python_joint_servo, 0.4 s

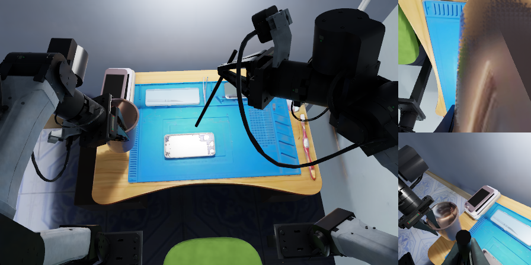R joints 29 67 70 -29 -28 13, 273 -29 602, 47 80 -39, 69 -60 -41, 6. L joints -4 84 72 -80 24 -97, 232 185 427, -6 -41 -91, 100 4 -8, 13. Camera -1 36 1003, 37 -3 -93, -5 -100 1
right.servo_j([0.500, 1.164, 1.217, -0.509, -0.491, 0.233])
right.gripper.move(0.006)
left.servo_j([-0.066, 1.467, 1.259, -1.397, 0.425, -1.689])
left.gripper.move(0.013)

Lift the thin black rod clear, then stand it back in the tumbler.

right.servo_j([0.456, 0.940, 1.094, -0.670, -0.317, 0.095])
right.gripper.move(0.000)
left.servo_j([-0.123, 1.500, 1.293, -1.345, 0.437, -1.542])
left.gripper.move(0.000)
